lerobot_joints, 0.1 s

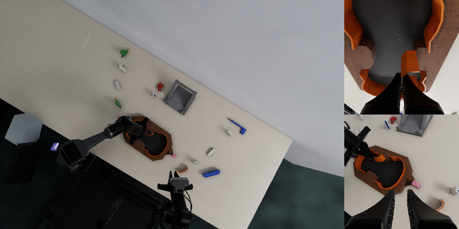R joints 8 55 -47 28 55 -23, 225 -183 242, 48 46 -75, 42 -87 -27, 17. L joints -28 111 -74 -26 52 -101, 315 55 82, -3 -35 -94, 100 -4 -1, 2. Camera 399 -84 1314, 7 5 -100, 50 -86 -1
{"right_j1.pos": 7.5, "right_j2.pos": 55.0, "right_j3.pos": -46.8, "right_j4.pos": 28.2, "right_j5.pos": 54.7, "right_j6.pos": -23.1, "right_grip.pos": 17, "left_j1.pos": -28.1, "left_j2.pos": 111.5, "left_j3.pos": -74.3, "left_j4.pos": -25.8, "left_j5.pos": 52.3, "left_j6.pos": -100.5, "left_grip.pos": 2}

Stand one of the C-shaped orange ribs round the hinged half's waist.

{"right_j1.pos": 7.5, "right_j2.pos": 55.0, "right_j3.pos": -46.8, "right_j4.pos": 28.2, "right_j5.pos": 54.7, "right_j6.pos": -23.1, "right_grip.pos": 18, "left_j1.pos": -28.0, "left_j2.pos": 112.0, "left_j3.pos": -73.1, "left_j4.pos": -26.7, "left_j5.pos": 50.4, "left_j6.pos": -98.7, "left_grip.pos": 0}
